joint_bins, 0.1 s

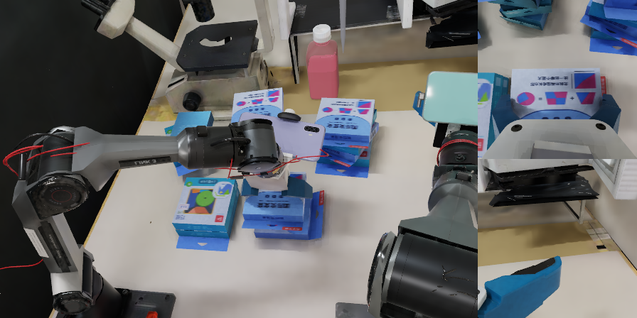R joints -19 61 -18 -13 -23 148, 370 -379 165, 93 -24 -29, -25 -97 1, 128. L joints -67 108 -82 29 64 57, 244 -36 66, 45 1 -89, -1 -100 -2, 115. Camera -256 -188 761, 62 26 -74, 16 -97 -21

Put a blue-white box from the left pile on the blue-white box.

128 128 128 128 128 128 254 128 129 130 129 125 126 161
